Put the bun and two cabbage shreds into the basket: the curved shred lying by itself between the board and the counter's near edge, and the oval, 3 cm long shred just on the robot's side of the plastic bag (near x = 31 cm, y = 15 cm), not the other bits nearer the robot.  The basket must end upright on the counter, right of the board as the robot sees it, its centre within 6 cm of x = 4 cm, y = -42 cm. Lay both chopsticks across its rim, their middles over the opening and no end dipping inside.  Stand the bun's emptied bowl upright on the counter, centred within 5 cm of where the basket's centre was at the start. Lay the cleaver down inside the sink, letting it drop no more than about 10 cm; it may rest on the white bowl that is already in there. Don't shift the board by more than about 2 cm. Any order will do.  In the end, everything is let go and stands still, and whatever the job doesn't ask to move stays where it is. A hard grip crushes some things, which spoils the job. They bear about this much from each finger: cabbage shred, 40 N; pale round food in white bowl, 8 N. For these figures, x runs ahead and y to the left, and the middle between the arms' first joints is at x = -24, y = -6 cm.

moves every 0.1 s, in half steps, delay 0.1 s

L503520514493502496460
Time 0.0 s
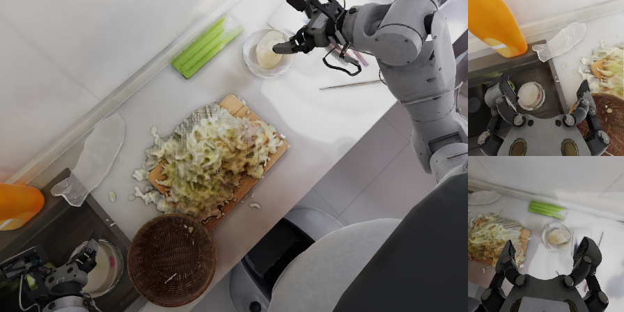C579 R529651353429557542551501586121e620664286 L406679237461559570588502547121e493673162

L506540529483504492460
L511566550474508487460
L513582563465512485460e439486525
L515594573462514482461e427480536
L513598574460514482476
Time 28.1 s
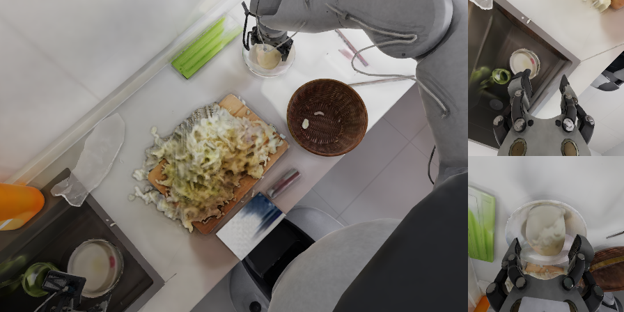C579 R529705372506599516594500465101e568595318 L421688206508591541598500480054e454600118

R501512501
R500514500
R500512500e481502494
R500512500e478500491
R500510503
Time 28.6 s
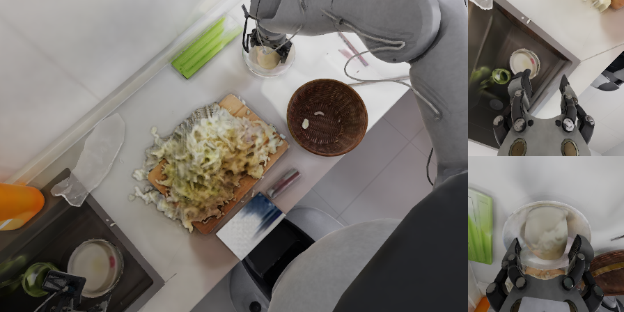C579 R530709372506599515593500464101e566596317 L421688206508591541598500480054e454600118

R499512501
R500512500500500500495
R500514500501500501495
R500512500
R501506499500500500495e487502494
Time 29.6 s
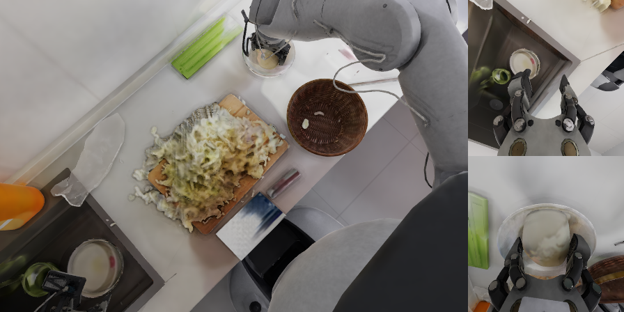C579 R530712372506598516594500465090e562598316 L421688206508591541598500480054e454600118

R499498501500500500495
hold
R499498501500500500495
R501500501500500500495
R500500500500500500508e487498494
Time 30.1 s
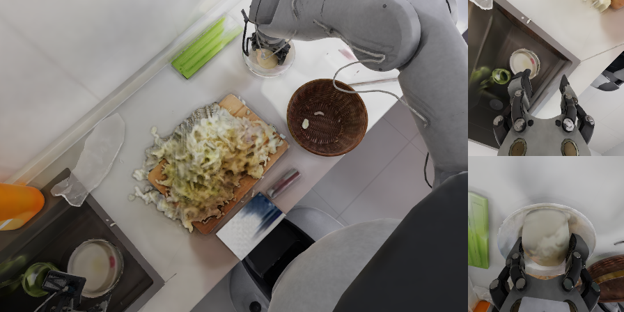C579 R529712372506598516594500465085e562597315 L421688206508591541598500480054e454600118

R500498500e485496492
hold
hold
hold
hold
hold
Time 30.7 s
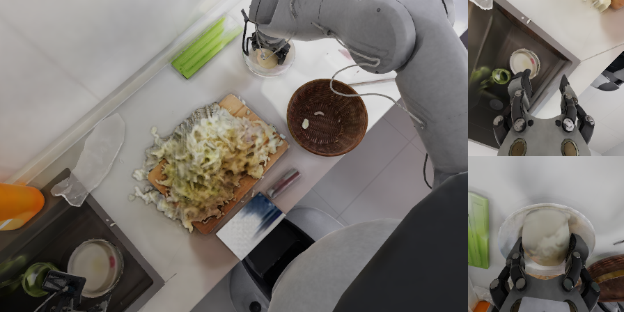C579 R530711373506598516594500465085e561597315 L421688206508591541598500480054e454600118

hold
hold
hold
R500474500
R500448500
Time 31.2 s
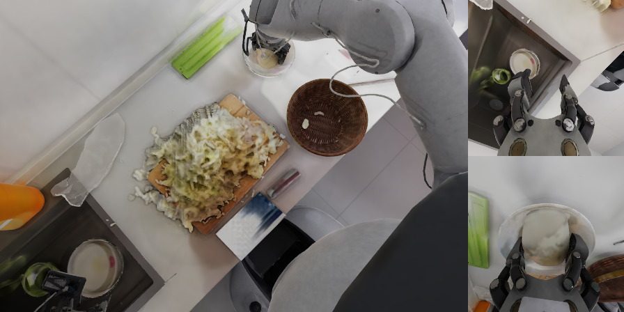C579 R530710372506599516594500465085e561594314 L421688206508591541598500480054e454600118

R500418503
R503406500
R516414477501492501500
R532428453501482501500
R556460418499472499500
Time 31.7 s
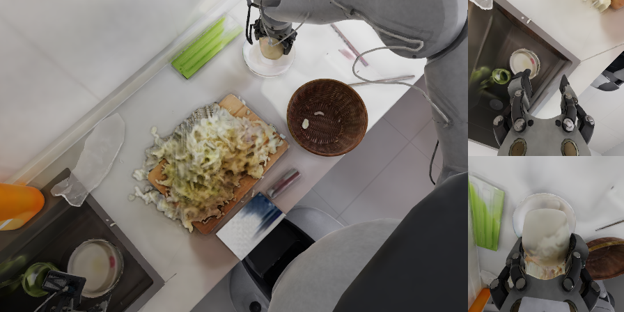C579 R532691367505598517596500471085e567577310 L421688206508591541598500480054e454600118

R568482399500464500500
R576498385497464500500
R576498385497464500500
R574500386499464499500e574452478
R576500385499464499500e576462480
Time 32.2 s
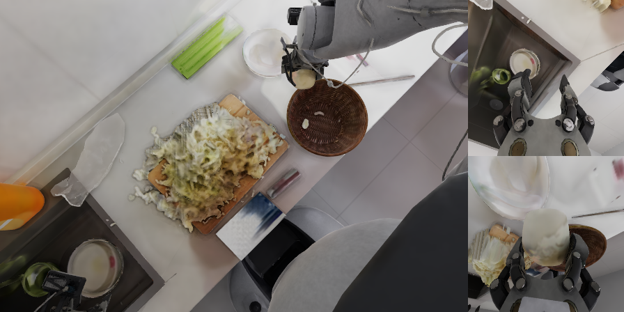C579 R550689341500598518600499505085e580560304 L421688206508591541598500480054e454600118

R568508384497462503500
R569514387499460501500
R553554416497462500500
R536590446496462499500e490564558
R525592466496474496500e486576563
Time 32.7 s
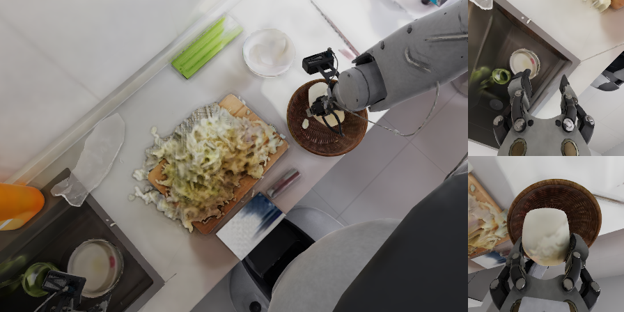C579 R563696320492598517592501538085e589557303 L421688206508591541598500480054e454600118

R516576477497484497500
R504554493500490500500
R503542494
R500524497499500499520
R500510497499500499520
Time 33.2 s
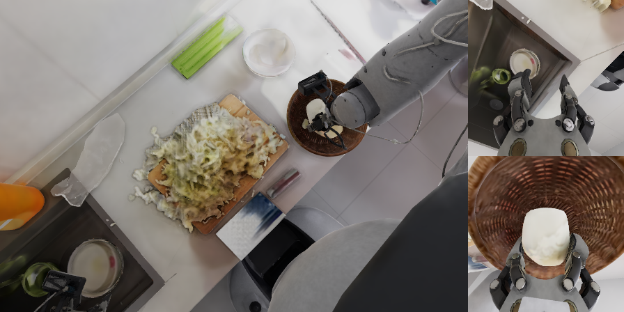C579 R565711316492598515588500548091e586571313 L421688206508591541598500480054e454600118

R500502500500500500513
hold
hold
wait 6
L520502513501504501500
L544504526501508501500
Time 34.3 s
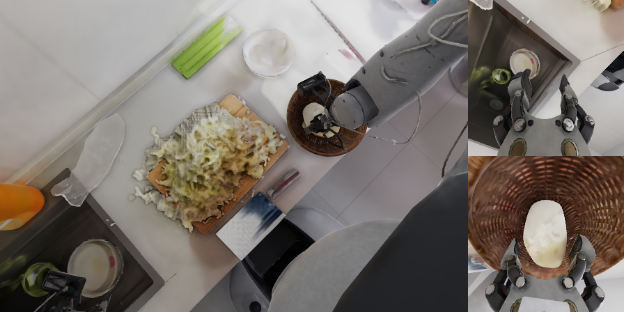C579 R565711316492599515588500548104e586570312 L422688207508591542598501480054e453600119

R500476500 L577508546501514499500
R500452500 L599512558501516499500
R496416507 L615514567503520497500
R495392514 L619514565501520496500
R481408559503500514460e567436445 L619512565500520497500
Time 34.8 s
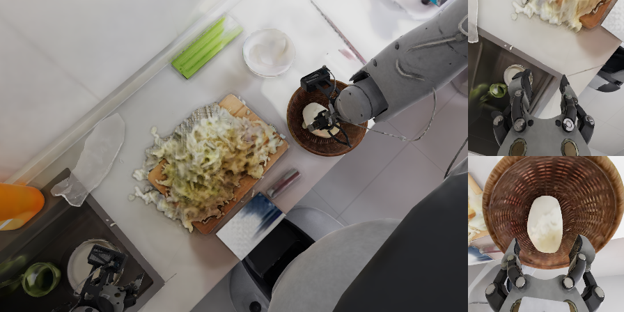C579 R566697316493599513588500548104e591562307 L445690222513590542595501468054e449603124

R470436598504500525460e577476475 L621512567501522499500
R469468620501502528460 L619512568503522497500
R469488626501502528473 L619512565503520497500
R470500627503502527485 L619514565503520497500e470562581
R474504623500502527494e544564543 L622514565501522496500e477574590
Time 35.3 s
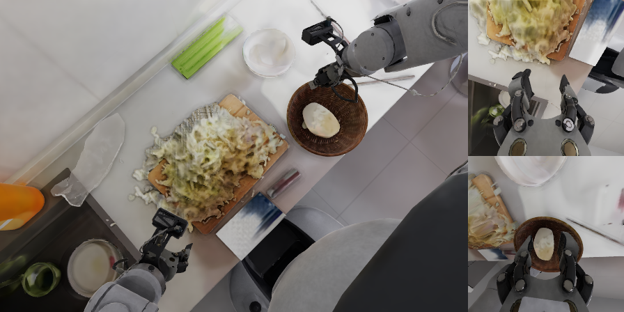C579 R557689344470594515585520549047e603562306 L473693239520589540588501453054e440612141

R472514623500500527500e545582549 L623516567504520496500
R470522622500500530500 L619518565503520497500
R474534606500500527500 L617524558501520499500
R483540596500502521500 L617528558503520497500
R489536566498502514500 L620534553501518496500e533576603
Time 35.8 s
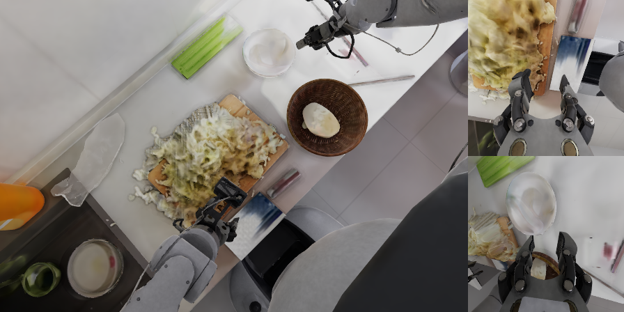C579 R549694372448584514577539551046e609580316 L503698255529588539579501439054e439629167

R494528548499502510500 L618538551501518499500e547576600
R495514520e500530508 L614536547501516496500
R500506506e507512501 L601536541500516497500
L574530529500512500500
L552520520500508500500
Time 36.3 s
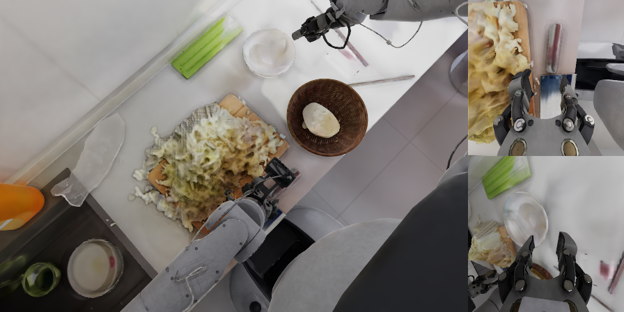C579 R549697378444582514575543550046e608589319 L528706266535587535570501428054e448642187

L524512509
L509504502e508512500
Le505510494
hold
hold
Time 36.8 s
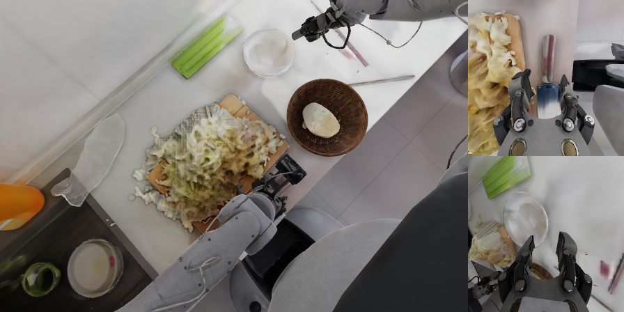C579 R549697378444582514575543550046e607590320 L531708267535587535569501428054e452645191

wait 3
R486518503 L503518500
R472536507 L503534500501500499500
R468546506501498499500 L503538497
R469546504 L501534496
R473540503 L501528499
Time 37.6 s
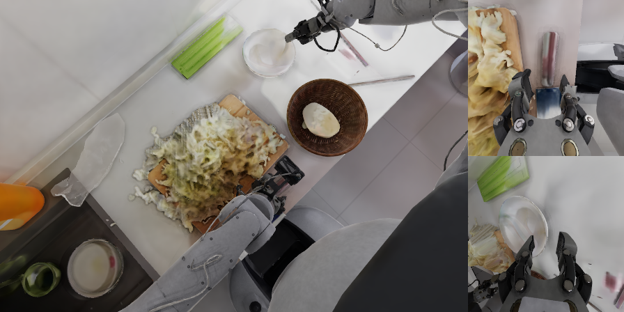C579 R543705380445582514575542550046e602594322 L531714268536587535569501428054e453647190

R476534502 L503526497
R485520502500500500460 L503516497499500499460
R493508499500500500460 L503506497499500499460
R497500500500500500468 L503500500501500499460
R497498500500500500488 L500500500501500499473
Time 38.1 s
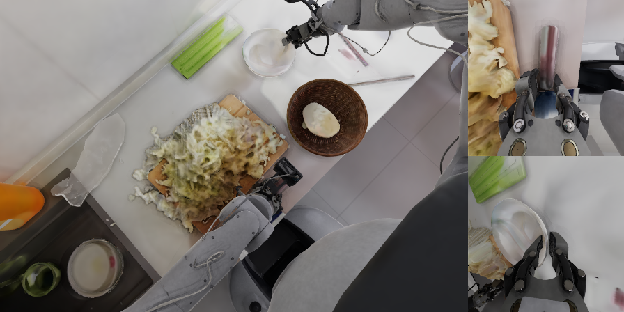C579 R541709380445582514576542550009e597599323 L531717268536587535569501428028e454648190

R496498502 L500500500500500500473
R497498500 L500500500500500500473
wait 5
R496472496500498500496 L496474496
R494446492500496500496 L491450492
R487406488501492501496 L475416488503498500490
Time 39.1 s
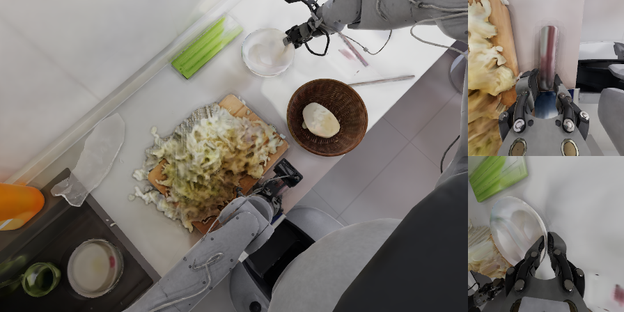C579 R540705379445583513575542551006e599594321 L531714266536587534569500427028e451646186

R486384482501490501496 L458398481503496500490
R471376463502486504496 L425422467503476500490
R462382444502484504496e552432467 L397454455503458500490e468482387
R448418412500484503496e544448470 L384482440499454501490e478482366
R434446397502486504496 L386488441500456500490
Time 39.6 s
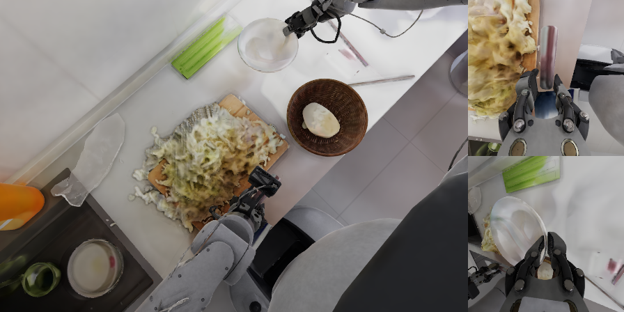C579 R533680367444583507569541560006e607579316 L510699256526587542585500447028e444638169

R431474380500486503496 L384490446500458500490
R432488378499486501496 L381492446500456500490
R434494377497484500496 L379494452500456500490
R432494378500484500496e487494499 L376498452499458501490
R432494378500486500496e483500504 L374500460500458503490e518452421
